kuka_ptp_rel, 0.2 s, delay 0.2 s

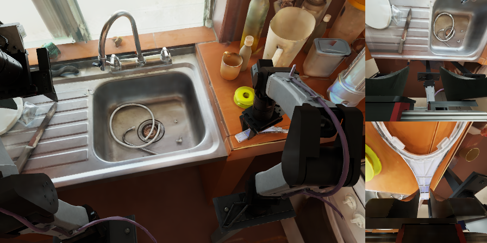R joints -12 80 51 -58 9 61, 207 -273 228, 0 -16 -99, -96 -28 4, 28. L joints 12 87 109 -88 5 9, 276 281 461, 43 1 -90, 4 -100 1, 87. Camera -116 13 907, 51 -11 -85, -20 -98 0

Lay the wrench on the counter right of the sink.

R: PTP_REL {A1 -0.06, A2 0.29, A3 -0.82, A4 1.18, A5 -0.06, A6 0.09}
R: GRIP(16.4)
